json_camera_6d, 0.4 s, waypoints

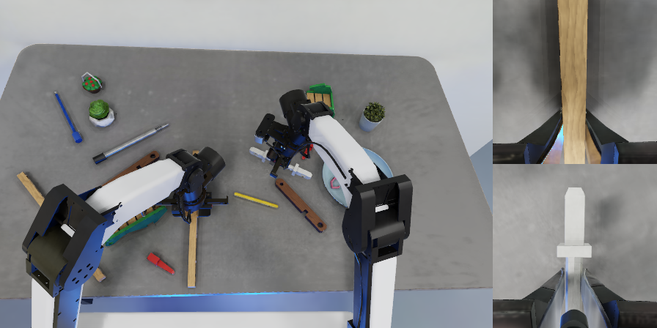R 74 -11 914, -31 37 88, 43 -77 48, 13. L -131 125 865, -7 48 87, 100 -1 9, 16. Camera 842, 8 -48 -88
{"right": {"position": [0.074, -0.011, 0.914], "rotation": [-0.847, -0.525, -0.078, 0.432, -0.767, 0.475], "gripper": 0.013}, "left": {"position": [-0.131, 0.125, 0.865], "rotation": [-0.045, -0.877, 0.479, 0.996, -0.005, 0.085], "gripper": 0.016}}

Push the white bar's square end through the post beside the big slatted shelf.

{"right": {"position": [0.057, 0.124, 0.826], "rotation": [-0.915, -0.366, -0.168, 0.247, -0.839, 0.484], "gripper": 0.000}, "left": {"position": [-0.131, 0.125, 0.865], "rotation": [-0.045, -0.876, 0.479, 0.996, -0.005, 0.085], "gripper": 0.000}}
